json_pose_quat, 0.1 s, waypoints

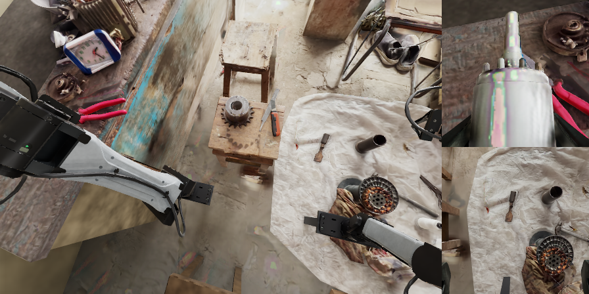R 276 -352 311, 49 -1 -87, 0 -100 2, 98. L 50 511 458, 18 77 -61, 96 -26 -5, 54. Camera -16 73 786, 27 17 -95, 23 -97 -11
{"right": {"position": [0.276, -0.352, 0.311], "rotation": [0.008, 0.968, 0.003, 0.252], "gripper": 0.098}, "left": {"position": [0.050, 0.511, 0.458], "rotation": [0.285, -0.720, -0.536, -0.336], "gripper": 0.054}}

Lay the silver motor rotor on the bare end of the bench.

{"left": {"position": [0.039, 0.567, 0.467], "rotation": [0.290, -0.702, -0.541, -0.362], "gripper": 0.013}}
